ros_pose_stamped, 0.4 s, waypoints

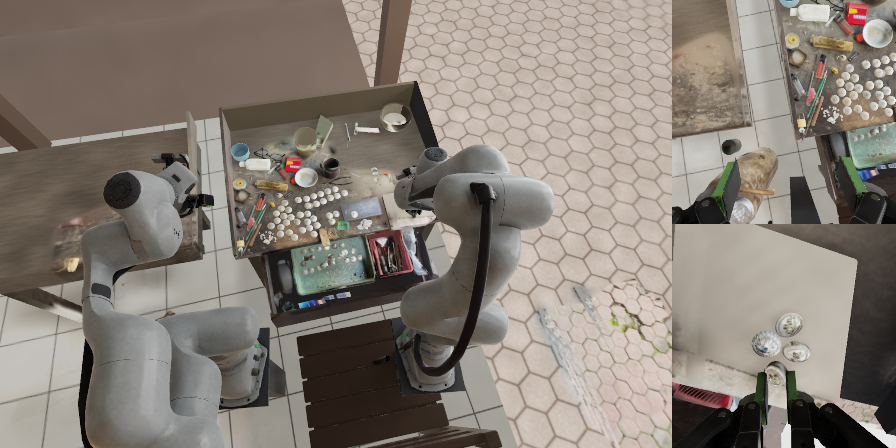R 461 -350 41, -1 -1 -100, 44 -90 0, 19. L 344 360 384, 46 0 -89, 0 -100 0, 88. Camera -196 -5 1238, 47 -3 -88, -7 -100 0
right_pose: {position: {x: 0.4612, y: -0.3500, z: 0.0409}, orientation: {x: 0.974, y: 0.226, z: -0.007, w: 0.004}}
right_gripper: {position: 0.0190}
left_pose: {position: {x: 0.3437, y: 0.3597, z: 0.3843}, orientation: {x: -0.972, y: -0.001, z: -0.236, w: 0.000}}
left_gripper: {position: 0.0876}

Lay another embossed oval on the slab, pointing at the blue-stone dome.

right_pose: {position: {x: 0.4562, y: -0.3506, z: 0.0401}, orientation: {x: 0.974, y: 0.227, z: -0.001, w: 0.001}}
right_gripper: {position: 0.0003}
